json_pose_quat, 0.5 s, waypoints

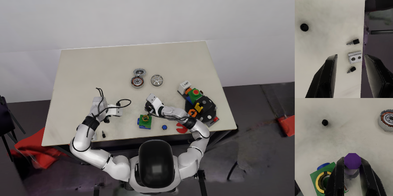R 353 11 160, 54 66 -51, 78 -63 1, 20. L 269 222 200, 0 -1 -100, -100 3 0, 35. Camera -100 35 1049, 49 -3 -87, -5 -100 0
{"right": {"position": [0.353, 0.011, 0.160], "rotation": [0.208, -0.784, -0.377, -0.447], "gripper": 0.020}, "left": {"position": [0.269, 0.222, 0.200], "rotation": [0.003, 0.698, -0.716, 0.006], "gripper": 0.035}}

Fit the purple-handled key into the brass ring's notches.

{"right": {"position": [0.315, 0.023, 0.175], "rotation": [0.235, -0.760, -0.412, -0.444], "gripper": 0.005}}
